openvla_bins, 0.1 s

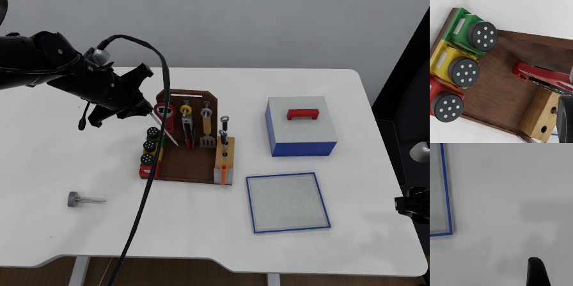R 347 110 500, 1 25 97, 100 3 -2, 36. L -143 -72 583, 38 18 90, 74 -65 -18, 10. Camera 634, 0 -56 -83

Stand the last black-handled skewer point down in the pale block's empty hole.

128 128 128 128 128 128 94 143 128 118 150 132 134 0
